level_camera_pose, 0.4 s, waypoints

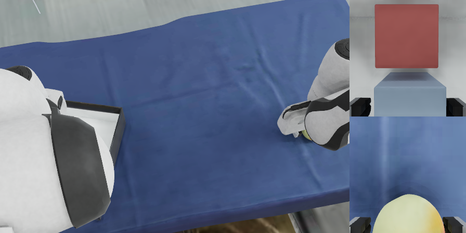R 336 908 526, 1 100 -2, 96 0 29, 75. L -284 897 455, 0 100 -1, 15 0 99, 78. Camera 939, 0 85 52, 100 0 0
R584727382501600498596500529075 L429724364500600499515500599078

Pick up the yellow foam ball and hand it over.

R584727382500600500596500529064 L429724364500600499515501599078
